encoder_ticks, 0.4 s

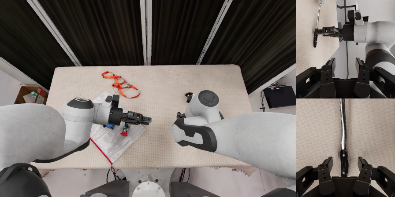R joints 12 10 -2 -152 1 162 -19, 411 -177 44, 0 0 -100, -29 -96 0, 52. L joints -9 7 13 -148 -79 96 21, 373 35 202, -8 -98 -20, -3 -20 98, 42. Camera 196 19 867, 39 1 -92, 2 -100 -1
2184,2161,2028,313,2059,3894,1833,52,1941,2130,2192,361,1152,3143,2289,42

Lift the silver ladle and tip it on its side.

2180,2213,2031,333,2063,3927,1825,52,1941,2131,2192,361,1152,3143,2289,42
